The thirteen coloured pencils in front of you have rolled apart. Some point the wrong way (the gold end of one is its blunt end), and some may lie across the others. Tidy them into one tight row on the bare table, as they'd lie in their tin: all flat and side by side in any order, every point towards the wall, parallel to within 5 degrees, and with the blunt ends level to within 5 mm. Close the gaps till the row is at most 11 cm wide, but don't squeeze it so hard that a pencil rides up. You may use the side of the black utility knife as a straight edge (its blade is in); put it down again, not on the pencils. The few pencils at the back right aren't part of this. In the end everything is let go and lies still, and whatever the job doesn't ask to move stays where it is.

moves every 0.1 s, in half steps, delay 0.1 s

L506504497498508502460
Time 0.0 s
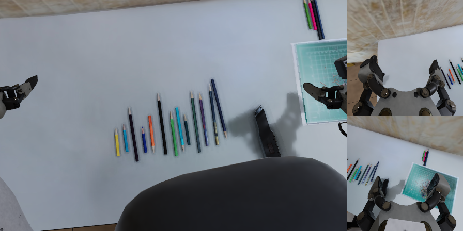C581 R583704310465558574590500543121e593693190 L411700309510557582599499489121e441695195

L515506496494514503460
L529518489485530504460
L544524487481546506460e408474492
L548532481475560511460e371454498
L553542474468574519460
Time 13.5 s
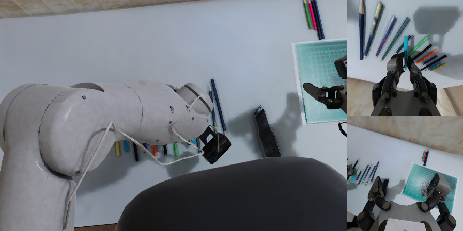C581 R583704310465558574590500543121e593693190 L503745283500600501424500435006e464615267

L505508494498590498496
L498516500500558502495e492522503
L496522504502534502496e481534506
L504526498500514498496
L504526496
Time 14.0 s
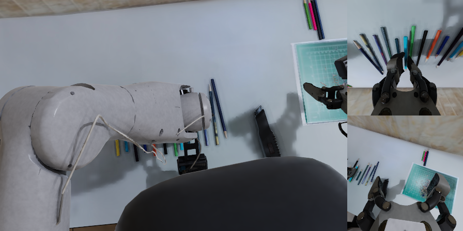C581 R583704310465558574590500543121e593693190 L503749282500600500401500487006e461620268

L502520500
L502516500e480528502
L502508502e475524503
L504504500
L504502502500498498514
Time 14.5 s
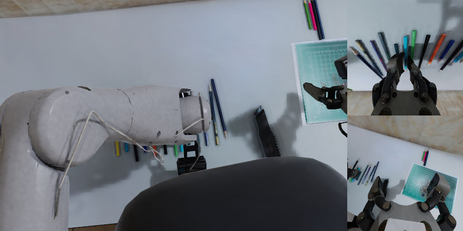C581 R583704310465558574590500543121e593693190 L504752281500600499401500488006e459625269

L502502504500498500508
L502500504500500500505
hold
hold
hold
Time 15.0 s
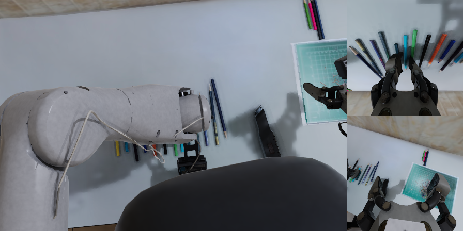C581 R583704310465558574590500543121e594693190 L504753282500600499401500487014e459625269

hold
R496504498496492500460 L500484502
R490508495494486499460 L500468500
R483516492489470493460 L488464499
R473524487483456488460 L476470497
R469530487480438480460 L444480496
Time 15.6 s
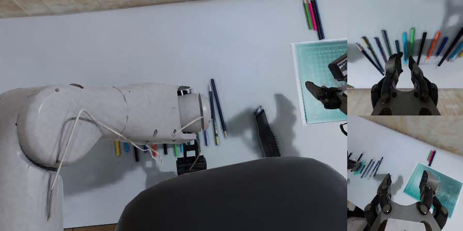C581 R580707308455563563582501557071e602691195 L502747281500600499401500488014e456621268

R466534484479426474460e649424595 L420488491
R468534484480420466471e648398615 L393492488
R470538481481416458485 L383490485e409472486
R472536483489418455495 L375484484e404468477
R471532487495420455500e531424636 L377480480
